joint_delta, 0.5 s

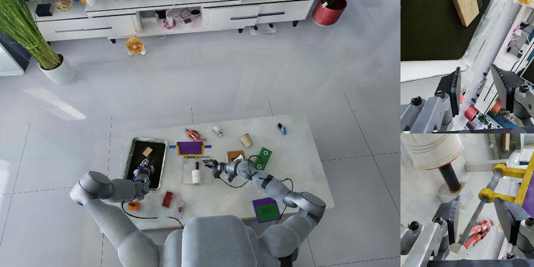R joints -30 44 -38 88 -39 16 -14, 479 -18 129, 40 71 -58, 39 44 81, 40. L joints -23 -47 129 -90 123 7 46, 539 321 113, 81 -15 -57, 58 41 71, 32. Camera 69 29 1474, 42 -2 -91, -7 -100 -1

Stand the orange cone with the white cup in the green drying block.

R486518480436380548609501 L500500500500500500500501
